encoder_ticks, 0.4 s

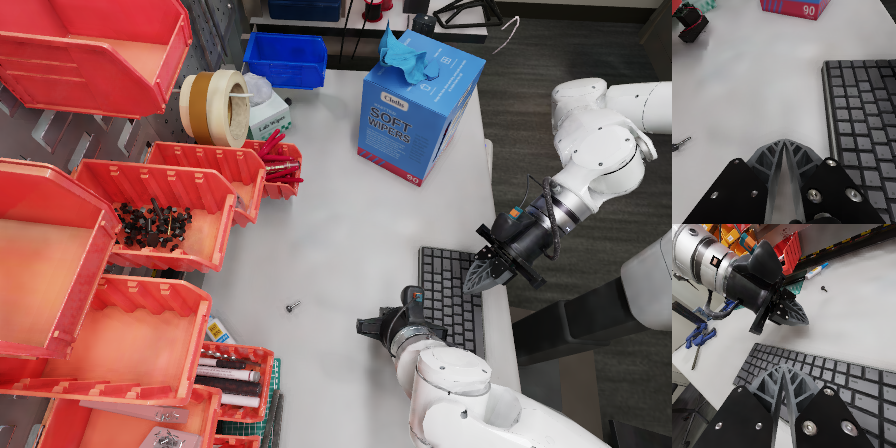R joints -50 -53 40 -134 113 28 -66, 408 73 108, 59 59 -55, 40 -81 -43, 0. L joints -4 -46 8 -70 -40 16 -64, 542 114 48, 12 -53 -84, -99 -4 -11, 0. Camera 623 288 731, 5 -45 -89, -99 -11 0
1484,1447,2507,518,3339,2370,1298,0,2004,1528,2139,1250,1590,2235,1319,0

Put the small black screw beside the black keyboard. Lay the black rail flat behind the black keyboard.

1325,1673,2750,487,3487,2290,1454,71,2014,1536,2128,1132,1574,2411,1546,41
